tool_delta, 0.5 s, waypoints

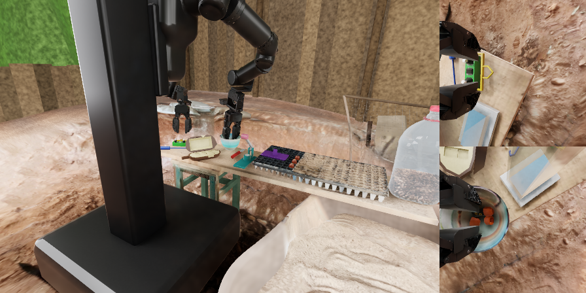R 60 383 1265, -10 98 17, 87 0 50, 27. L -232 376 1380, -3 97 -23, 99 0 -13, 41. Camera 447, 0 32 95, 100 0 0

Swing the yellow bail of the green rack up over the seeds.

R509503444500501500501 L501501500500500500501
